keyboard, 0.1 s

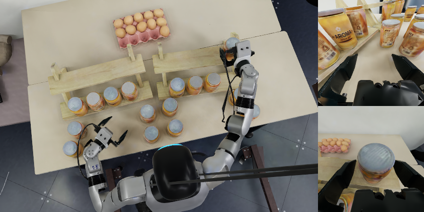R 283 1077 504, -25 42 87, 96 1 27, 81. L -168 1212 220, 60 29 74, 76 10 -65, 82. Camera 1270, 0 97 24, 100 0 0

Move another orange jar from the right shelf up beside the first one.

R> r2 s2
